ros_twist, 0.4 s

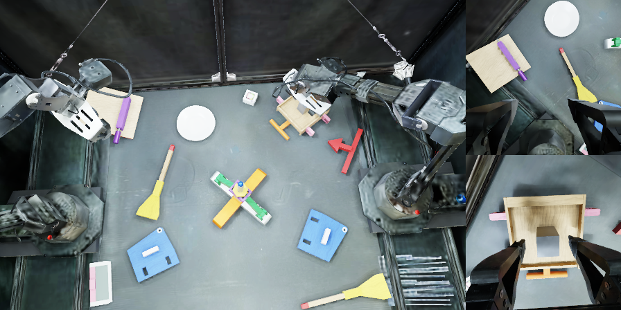R 298 -242 61, 15 -21 -97, -81 -58 0, 57. L 175 298 277, 17 -16 -97, -72 -69 -1, 66. Camera -160 -4 981, 32 -1 -95, -7 -100 -1

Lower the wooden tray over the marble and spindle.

right_twist: {linear: {x: 0.000, y: 0.001, z: -0.001}, angular: {x: 0.00, y: 0.00, z: 0.00}}
right_gripper: {position: 0.054}
left_twist: {linear: {x: 0.000, y: 0.000, z: 0.000}, angular: {x: 0.00, y: 0.00, z: 0.00}}
left_gripper: {position: 0.066}
